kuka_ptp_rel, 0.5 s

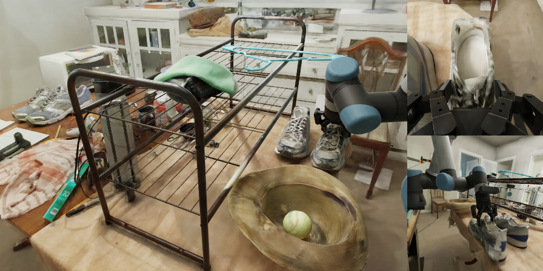R joints -235 -62 133 -185 -108 34, 338 -391 87, -4 -50 -86, -100 6 1, 61. Camera 279 522 553, 47 -73 -50, -85 -52 -3

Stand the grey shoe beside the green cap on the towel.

PTP_REL {A1 -0.05, A2 -0.03, A3 -0.03, A4 -0.07, A5 0.02, A6 -0.09}
GRIP(77.7)
